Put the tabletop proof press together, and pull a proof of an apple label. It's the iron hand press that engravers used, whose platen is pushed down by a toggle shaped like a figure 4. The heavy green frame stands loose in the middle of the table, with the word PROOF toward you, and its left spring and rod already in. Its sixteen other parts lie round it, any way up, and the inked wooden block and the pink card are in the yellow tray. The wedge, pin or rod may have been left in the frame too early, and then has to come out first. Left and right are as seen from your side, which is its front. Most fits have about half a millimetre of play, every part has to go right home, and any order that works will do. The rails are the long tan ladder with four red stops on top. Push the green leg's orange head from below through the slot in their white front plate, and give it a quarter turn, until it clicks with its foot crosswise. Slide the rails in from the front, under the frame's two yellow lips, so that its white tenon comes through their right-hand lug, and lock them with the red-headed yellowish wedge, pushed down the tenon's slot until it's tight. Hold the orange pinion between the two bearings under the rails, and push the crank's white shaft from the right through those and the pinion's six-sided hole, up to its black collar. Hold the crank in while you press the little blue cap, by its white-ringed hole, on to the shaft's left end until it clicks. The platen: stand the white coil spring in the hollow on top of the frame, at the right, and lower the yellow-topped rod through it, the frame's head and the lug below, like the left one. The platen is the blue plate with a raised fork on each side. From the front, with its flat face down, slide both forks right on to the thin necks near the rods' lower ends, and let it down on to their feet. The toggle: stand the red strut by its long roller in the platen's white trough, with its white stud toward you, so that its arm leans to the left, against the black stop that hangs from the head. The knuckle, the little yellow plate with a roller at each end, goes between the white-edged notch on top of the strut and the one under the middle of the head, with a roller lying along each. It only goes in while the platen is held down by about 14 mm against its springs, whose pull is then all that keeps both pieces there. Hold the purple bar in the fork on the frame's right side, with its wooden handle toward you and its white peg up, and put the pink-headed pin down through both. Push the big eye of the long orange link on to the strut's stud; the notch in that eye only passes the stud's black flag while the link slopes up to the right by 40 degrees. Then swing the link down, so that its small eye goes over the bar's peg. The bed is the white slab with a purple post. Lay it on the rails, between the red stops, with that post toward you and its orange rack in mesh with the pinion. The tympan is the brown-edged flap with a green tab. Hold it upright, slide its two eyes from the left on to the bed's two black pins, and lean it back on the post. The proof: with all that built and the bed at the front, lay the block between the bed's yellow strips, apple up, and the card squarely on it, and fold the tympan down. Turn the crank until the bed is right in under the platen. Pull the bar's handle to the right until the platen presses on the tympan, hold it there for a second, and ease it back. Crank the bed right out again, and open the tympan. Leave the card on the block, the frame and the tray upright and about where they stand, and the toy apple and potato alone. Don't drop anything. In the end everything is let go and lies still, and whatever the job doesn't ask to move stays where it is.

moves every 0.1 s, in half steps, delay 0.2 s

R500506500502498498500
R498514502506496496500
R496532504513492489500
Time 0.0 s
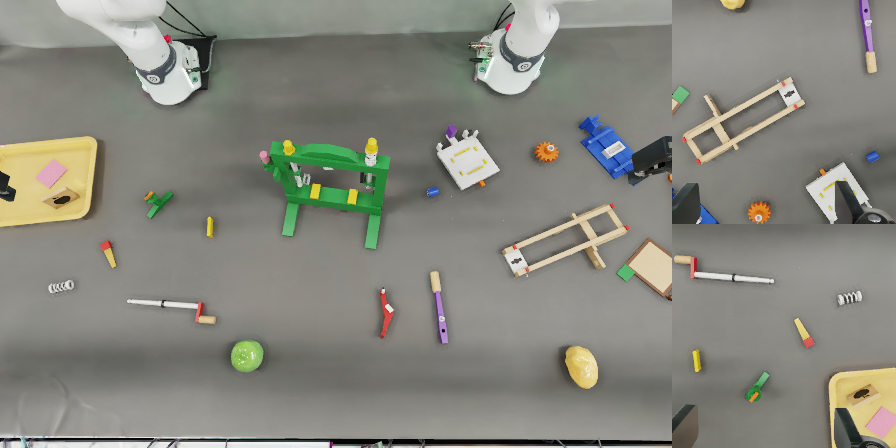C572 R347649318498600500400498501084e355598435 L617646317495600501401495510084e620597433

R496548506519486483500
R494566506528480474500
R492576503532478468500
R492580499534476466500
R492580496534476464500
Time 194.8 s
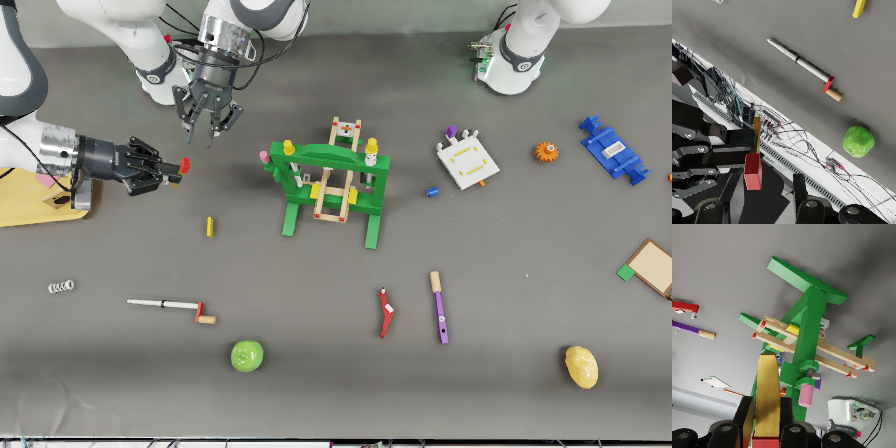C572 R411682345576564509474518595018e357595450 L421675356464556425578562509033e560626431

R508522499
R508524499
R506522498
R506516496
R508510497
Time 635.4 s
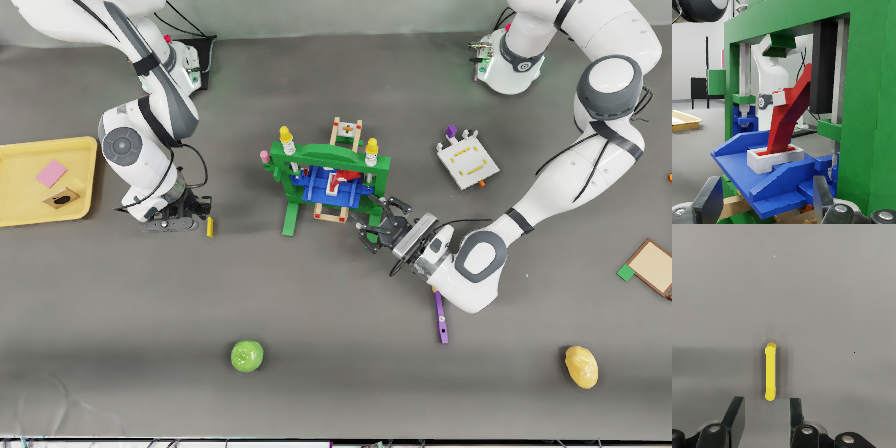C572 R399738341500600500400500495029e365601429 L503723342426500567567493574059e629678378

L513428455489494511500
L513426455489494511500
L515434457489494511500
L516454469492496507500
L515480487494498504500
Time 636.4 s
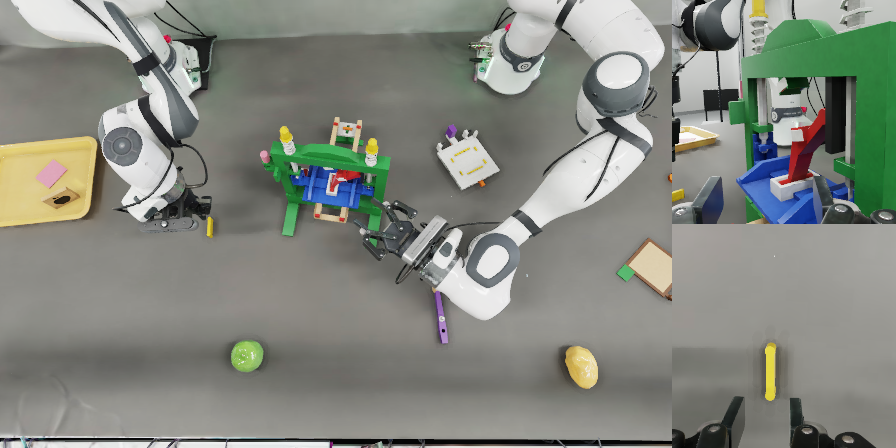C572 R399738341500600500400500495029e365601429 L505713335424498565565500576059e631676378

L498506502
L498504500
hold
hold
hold
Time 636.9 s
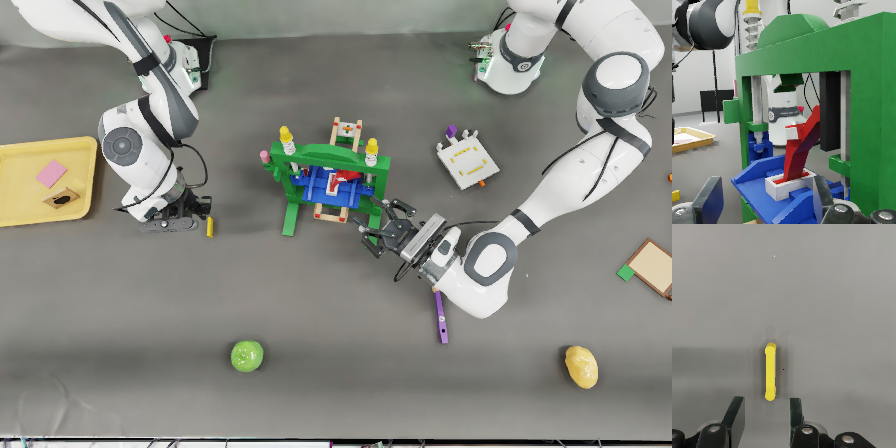C572 R399738341500600500400500495029e365601429 L505714336424498565565500576059e631676378

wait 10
R500508500
R502516500
R504542498
R506564496
R506582494
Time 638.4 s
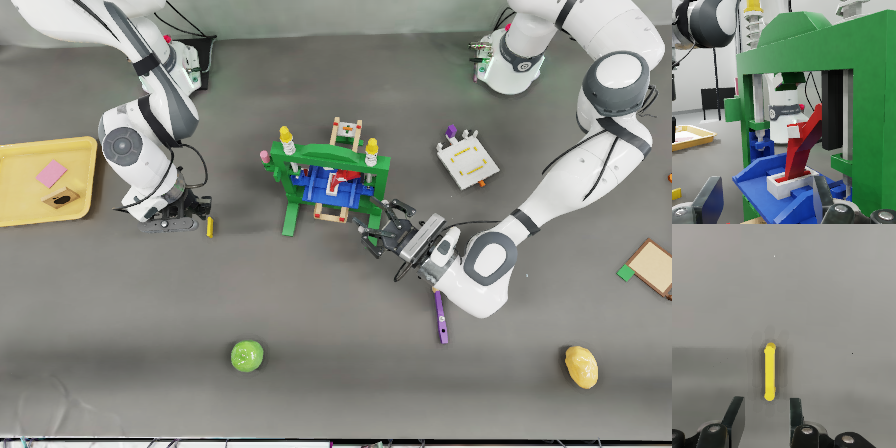C572 R399739341500600500400500495029e365601428 L504715336424499565565500576059e631676378

R506586496
R506580494
R506554494
R508540493
R509530491
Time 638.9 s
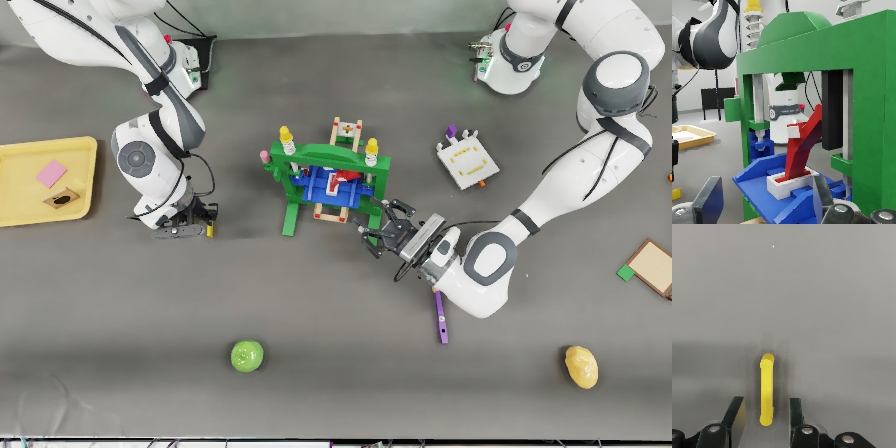C572 R399751341500600500400500494029e367605420 L504715336424499565565500576059e631676378

R509526489
R507526488
R507526490
R505526490
R505524490
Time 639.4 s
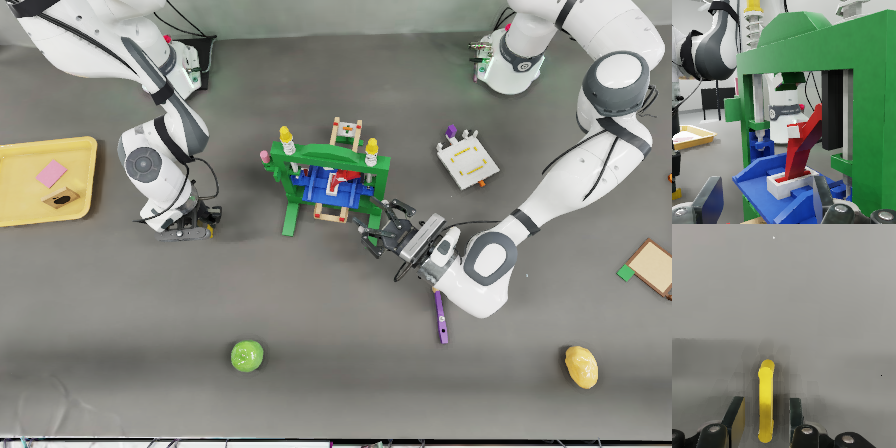C572 R399756341500600500400500494029e368607416 L504715336424499565565500576059e631676378

R507522490
R507520490
R507516490
R507512490
R505510490
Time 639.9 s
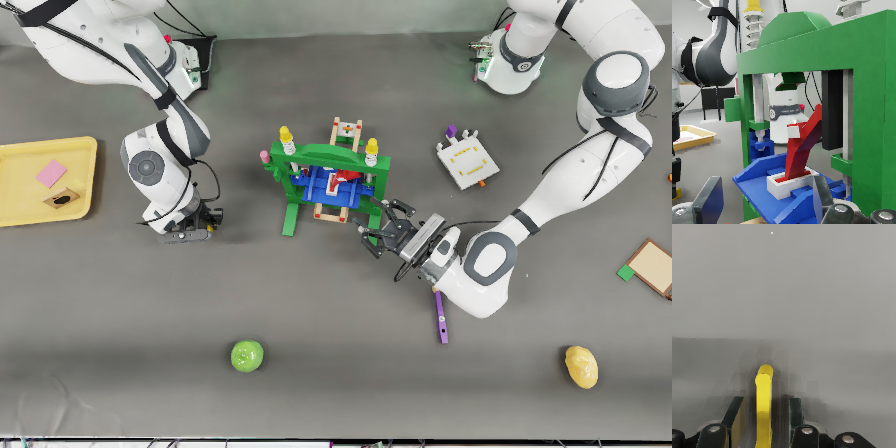C572 R399759341500600500400500494029e369609414 L504715336424499565565500576059e631676378

R505508490
R504506492
R502506494
R502504498
hold
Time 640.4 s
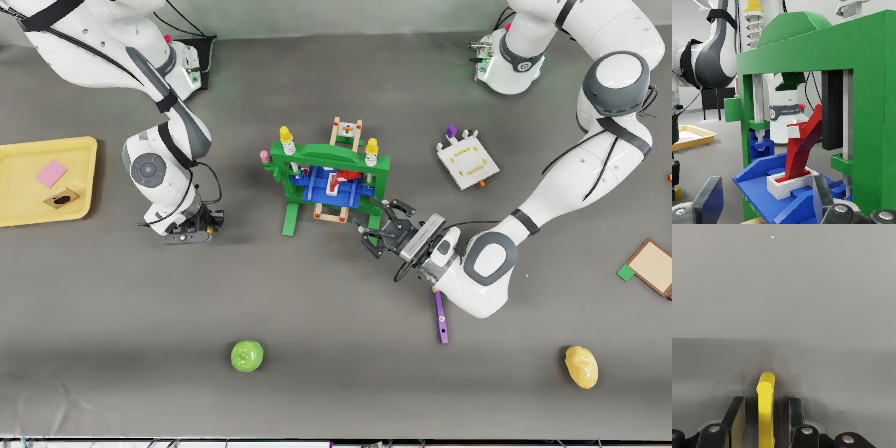C572 R400761340500600500400500495029e369610413 L504715336424499565565500576059e631676378

hold
hold
hold
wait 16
R498496502500500498470
R500496502500500498470
